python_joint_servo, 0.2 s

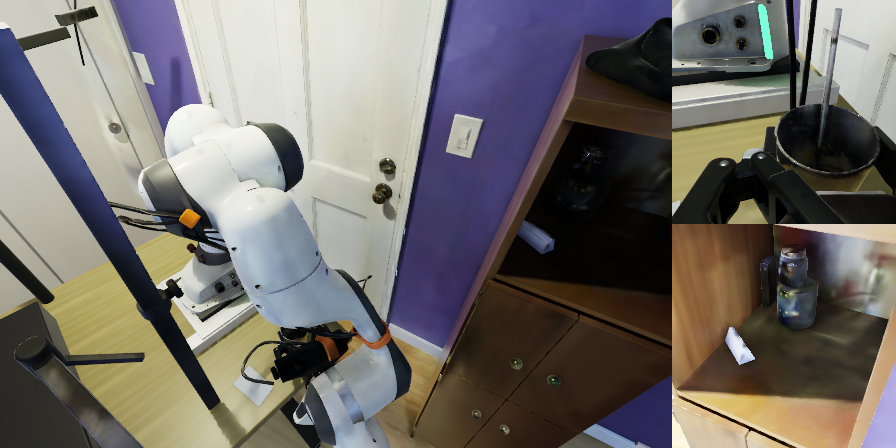R joints -104 45 7 -110 5 80 8, 286 1 85, -94 25 -24, 26 97 0, 68. Camera 661 -224 811, -53 52 -67, 70 71 0
arm.servo_j([-1.822, 0.790, 0.128, -1.915, 0.079, 1.389, 0.133])
arm.gripper.move(0.068)

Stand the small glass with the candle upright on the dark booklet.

arm.servo_j([-1.819, 0.833, 0.127, -1.902, 0.074, 1.441, 0.131])
arm.gripper.move(0.027)
